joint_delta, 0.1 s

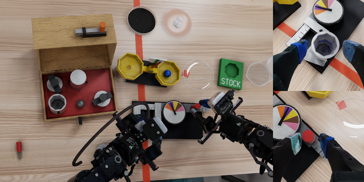R joints 15 49 -61 77 40 7 -4, 278 -138 48, 53 47 -71, 67 -74 1, 27. L joints -9 -34 62 87 -25 -1 11, 223 -2 61, 44 -64 -63, -82 -58 1, 55. Camera 152 207 873, 20 -20 -96, -4 -98 20

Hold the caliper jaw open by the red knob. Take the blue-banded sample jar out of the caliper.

R502499500498501504500473 L500504504480508497485460
